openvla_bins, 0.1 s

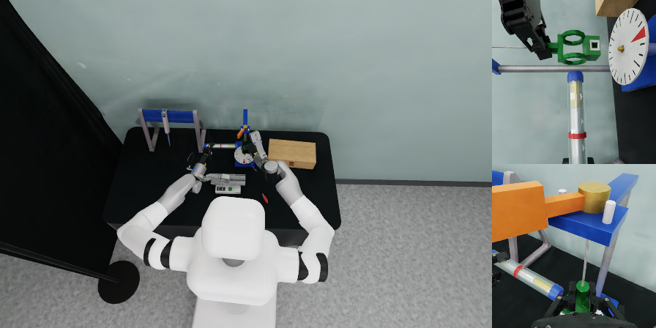R -3 -110 1370, -46 -58 68, 88 -41 24, 16. L -171 -89 1406, 35 -76 55, -2 58 81, 24. Camera 1333, 1 -49 -87

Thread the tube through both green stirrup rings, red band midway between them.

128 128 128 128 128 128 9 130 128 128 128 130 129 18
